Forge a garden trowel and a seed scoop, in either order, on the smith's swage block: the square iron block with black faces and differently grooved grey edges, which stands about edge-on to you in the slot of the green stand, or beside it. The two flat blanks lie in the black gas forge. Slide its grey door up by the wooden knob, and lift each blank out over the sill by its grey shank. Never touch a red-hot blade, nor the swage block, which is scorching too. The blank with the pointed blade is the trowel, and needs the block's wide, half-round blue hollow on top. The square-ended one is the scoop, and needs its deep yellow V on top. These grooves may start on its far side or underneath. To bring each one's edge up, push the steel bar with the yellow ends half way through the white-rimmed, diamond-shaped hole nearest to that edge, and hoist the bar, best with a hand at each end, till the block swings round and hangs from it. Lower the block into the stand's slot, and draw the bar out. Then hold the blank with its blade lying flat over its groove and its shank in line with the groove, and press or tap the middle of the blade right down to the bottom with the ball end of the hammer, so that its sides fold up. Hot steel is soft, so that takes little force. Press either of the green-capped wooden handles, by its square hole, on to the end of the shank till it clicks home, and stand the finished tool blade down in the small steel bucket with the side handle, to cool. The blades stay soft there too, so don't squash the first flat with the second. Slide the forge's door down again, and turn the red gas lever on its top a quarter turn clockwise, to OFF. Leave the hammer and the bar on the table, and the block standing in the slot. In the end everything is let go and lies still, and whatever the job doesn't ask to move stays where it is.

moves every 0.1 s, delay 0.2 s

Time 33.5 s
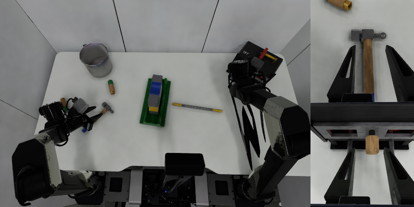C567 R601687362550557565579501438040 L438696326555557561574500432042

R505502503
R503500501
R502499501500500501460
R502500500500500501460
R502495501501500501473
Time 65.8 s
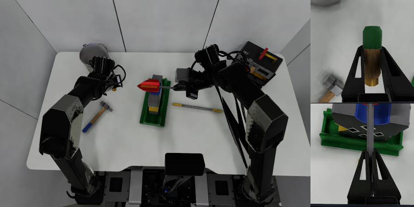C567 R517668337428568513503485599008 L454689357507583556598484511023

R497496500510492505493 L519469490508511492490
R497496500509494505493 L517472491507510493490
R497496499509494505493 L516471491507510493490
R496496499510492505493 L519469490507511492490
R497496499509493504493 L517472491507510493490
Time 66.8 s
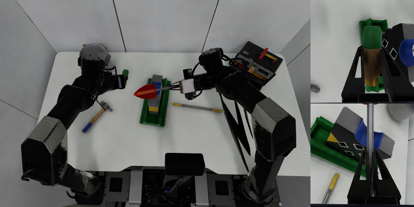C567 R512663336414550512483451585008 L471663348548564560587459474022

R495496498509494505493 L516471492507509493490
R495496496509494505493 L517470491507510493490
R493496497511493505493 L519469490508511492490
R494496496510493504493 L517472491507510493490
R493497495510493504493 L517471491507510492490
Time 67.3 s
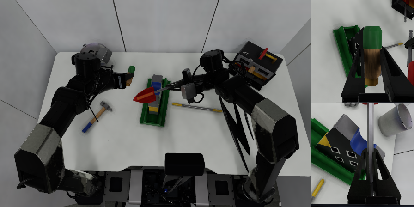C567 R510661335409541509478435572008 L479650343566550556575451456022

R492496495511493506493 L519469490507511491490
R493497495509494505493 L517472491507509493490
R492497494511493505493 L517472490507509493490
R491495493514492506493 L519470487508512491490
R493497495509494504493 L513478491506508493490
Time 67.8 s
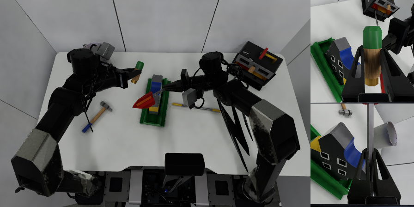C567 R507659333405532505477420556008 L487637338580535548560448439022

R492497494509494504493 L505488490504505496490
R490496493513492506493 L503494487503505497490
R487497491515491507493 L500498488502503498490
R487499492515491507493 L498502491
R487499491515492507493 L499502494
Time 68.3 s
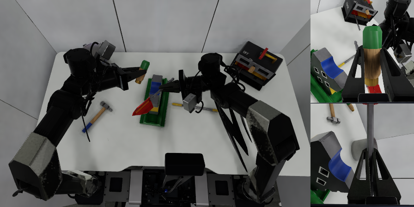C567 R503654330402521499480407532008 L492629333588524540547448429022

R487500492515492507493 L499500497
R487500490515492507493
R487499491515492507493
R486499490516492508493
R485500490516492508493
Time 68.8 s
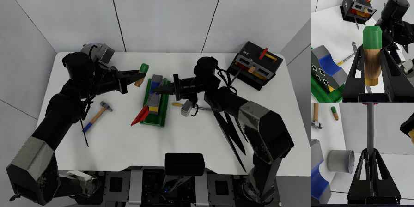C567 R497652325401510489490401501008 L491630331588524540546448428022

R485500490515493508493
R485501490515493508493
R485501490515493508493
R485501490515493508493
R484500489516493508493
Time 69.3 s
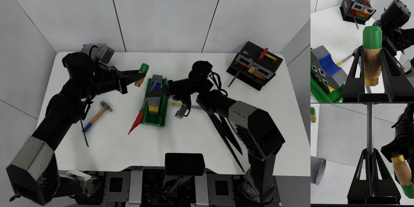C567 R491649320403500477507405470008 L491630331589523540546448428022

R484499489516494509493
R483498489516494509493
R483499489516494509493
R484500490515494509493
R485500491513495508493
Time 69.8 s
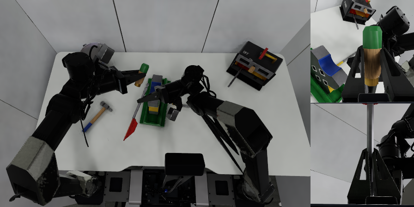C567 R485648315406495465524420446008 L491630331589523540546448428022

R488501494509496506493
R490501494508497505493
R491501496507498504493
R491501496506498504493
R491501496506498504493
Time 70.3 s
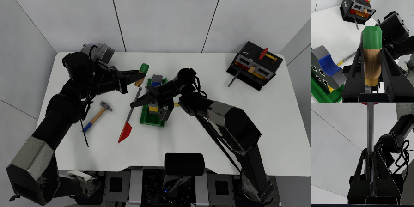C567 R480647311410492457538436433008 L491630331589523540546448428022

R493502497504499503493
R494502497503499502493
R494501497505498503493
R494501498503499502493
R495502500
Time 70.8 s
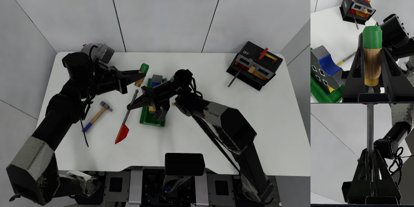C567 R477647309412492453543445429008 L491630331589523540546448428022

R497502501
R498501501
R498501501
R498502501
R498502501
R499501501
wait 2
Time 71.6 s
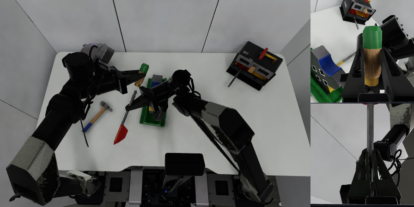C567 R476647308413492452544446428008 L491630331589523540546448428022

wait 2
L501502499500500499490
L501504497499500498490
L499505495
L498505494
L498502496
L498503496
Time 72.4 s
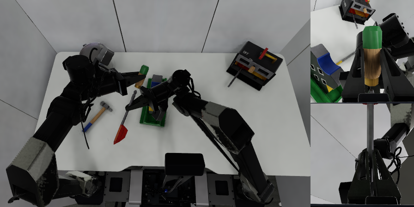C567 R476647308413492452544446428008 L491631330589522540545447429022

L497504495
L498503496
L498503496
L497503495
L497504496
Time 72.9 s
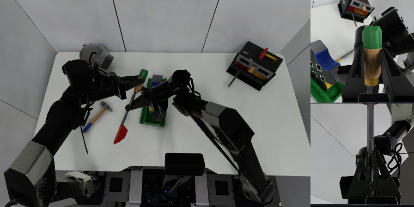C567 R476647308413492452544446428008 L490633328589522539545446428022

L498503496
L498503495
L498502496
L499501498
hold
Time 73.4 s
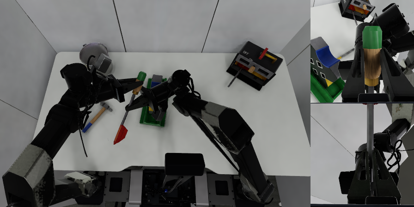C567 R476647308413492452545447428008 L489634326589522540545446429022

hold
L499502498
L498503496
L496506492
L495508490
L494509489
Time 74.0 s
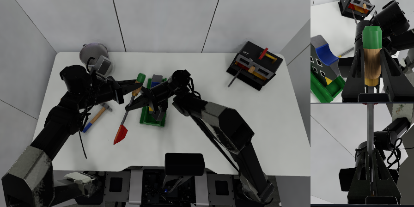C567 R476647308413492452545447428008 L488635325589522540545446429022

L495510489
R501500502 L497507493
R501500503 L498505495
R501500504 L499506496
R501499504 L499506496
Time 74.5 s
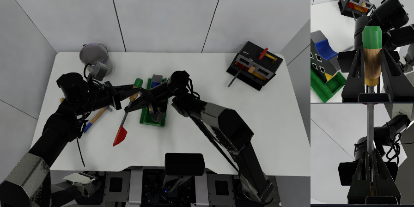C567 R475648307413492451545447429008 L486637322589520540545447428022

R502499505 L500505497
R502499505 L501502500
R502499505 L503500503
R502499505 L503499505
R502499503 L503499505
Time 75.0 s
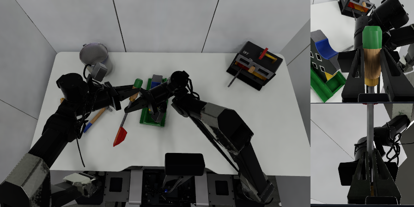C567 R475648307413492451545447429008 L486637322589521540545447428022

L502499503
hold
hold
R499500498
R499500498
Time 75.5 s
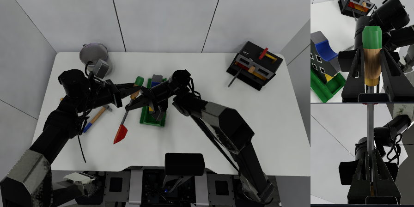C567 R476647308412491452544447428008 L487637323589522540545446429022

hold
hold
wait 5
R499500499500499500527
R500500499500499500527
R500502500500500500520
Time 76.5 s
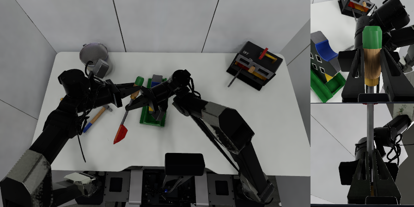C567 R476647308412491452544447428011 L487637323589522540545446429022

R500504500
R500503500
R499502500
hold
R506506501
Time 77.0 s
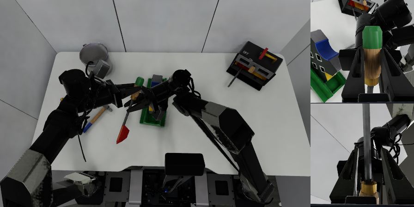C567 R476647308413491452545447428033 L487637323589523539545446429022

R512511501
R522516504497502498500 L499499501
R529517507494503496500 L499499503502500501490
R530513509490506494500 L494495514506500503490
R526507509487508492500 L490491524509500504490
R522502507487508492500 L486490533511498505490
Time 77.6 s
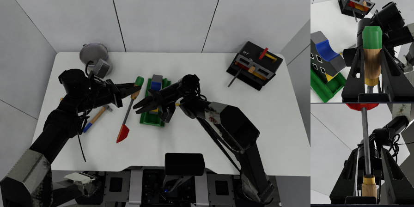C567 R484653309411491455541442430033 L487636324589522540545448427022

R519500506488507493500 L486493537512498506490
R515501506490506494500 L487494534510499505490
R515503507490506494500 L487495534510499505490
R516503507488507494500 L486496536511499506490
R515502507489507494500 L487496533511499505490
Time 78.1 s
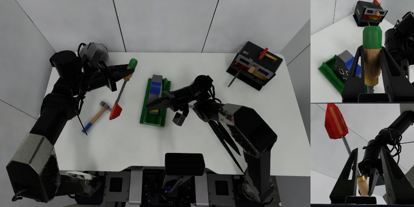C567 R493654312406494467526424440033 L481631338587521545550469419022

R515503507490507494500 L486498534511499505490
R517503507489507494500 L486499535512499506490
R516503506489507495500 L486499533511498505490
R516503507489507495500 L487501533511499505490
R516504507488507494500 L486501535513499505490
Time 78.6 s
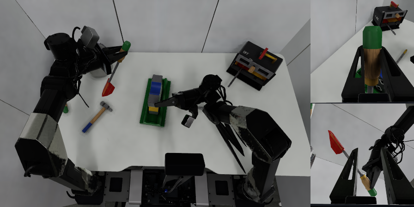C567 R500656315402498479512412454033 L475629354584518551553492415022

R515504507490507495500 L486502533511499505490
R516504506490507495500 L486505534511499505490
R517506507488507494500 L486505535512499506490
R516505507489507495500 L486506533511499505490
R516504507490507495500 L486508533511500505490
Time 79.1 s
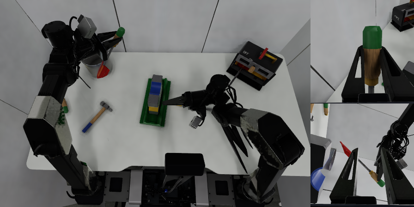C567 R507658318401504489500404471033 L470629369582514556554515417022

R517507506489508495500 L485509535513500506490
R515505506489507495500 L487509532512499505490
R517507506488508495500 L488510528509499504490
R521508509485510494500 L489508526509499504490
R524510509484511493500 L492504518507500503490
